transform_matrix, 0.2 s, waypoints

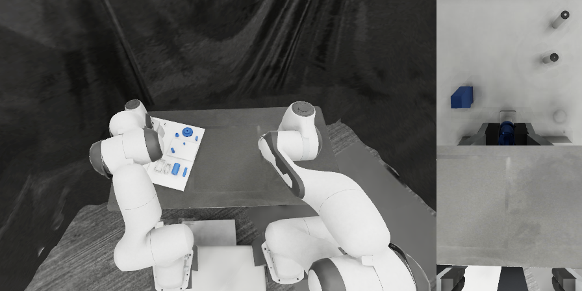R 334 -243 317, 2 1 -100, -1 -100 -1, 78. L 613 386 37, 0 0 -100, -33 -94 0, 12. Camera -95 38 1197, 47 -3 -88, -7 -100 -1
right matrix: 1.000 -0.013 0.016 0.334 -0.013 -1.000 0.011 -0.243 0.016 -0.012 -1.000 0.317; gripper: 0.078
left matrix: 0.942 -0.335 -0.002 0.613 -0.335 -0.942 0.001 0.386 -0.003 -0.001 -1.000 0.037; gripper: 0.012

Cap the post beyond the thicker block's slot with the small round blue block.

left matrix: 0.942 -0.336 -0.002 0.613 -0.336 -0.942 0.002 0.385 -0.003 -0.001 -1.000 0.033; gripper: 0.000
